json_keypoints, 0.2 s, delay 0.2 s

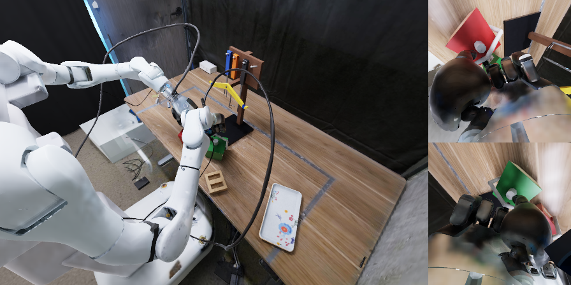R 495 -50 119, 7 -13 -99, -90 -43 0, 13, tips -19 -149 241, -18 -170 240, -5 -142 145, 21 -138 143, 37 -147 131. L 439 76 118, 11 6 -99, 56 -83 1, 14, tips -40 154 228, -39 177 225, -20 154 132, 0 155 130, 15 166 116. Camera 142 -497 750, 40 50 -76, 77 -64 -1
{"right": {"points": [487.1, -34.4, 237.9, 510.0, -43.0, 119.2, 480.0, -57.4, 119.1], "thumb": [-19.4, -148.7, 241.0], "index": [-18.4, -169.7, 240.0], "middle": [-5.0, -142.1, 144.6], "ring": [20.6, -137.9, 143.4], "little": [36.7, -147.2, 130.8]}, "left": {"points": [426.0, 68.1, 237.2, 448.7, 61.8, 118.3, 429.8, 89.6, 118.0], "thumb": [-40.0, 154.0, 227.8], "index": [-38.9, 176.6, 224.8], "middle": [-19.6, 154.5, 132.4], "ring": [0.4, 155.5, 130.2], "little": [14.9, 165.9, 116.0]}}

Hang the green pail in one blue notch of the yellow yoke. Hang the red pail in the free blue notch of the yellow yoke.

{"right": {"points": [482.9, -27.8, 233.6, 503.0, -37.1, 114.8, 477.8, -49.4, 114.8], "thumb": [-18.1, -151.1, 239.8], "index": [-18.3, -169.0, 239.7]}, "left": {"points": [420.9, 64.7, 233.7, 442.2, 62.4, 114.9, 427.5, 84.0, 114.7], "thumb": [-38.4, 157.4, 226.1], "index": [-38.3, 175.0, 224.0], "middle": [-19.7, 154.5, 132.3], "ring": [0.3, 155.5, 130.1]}}
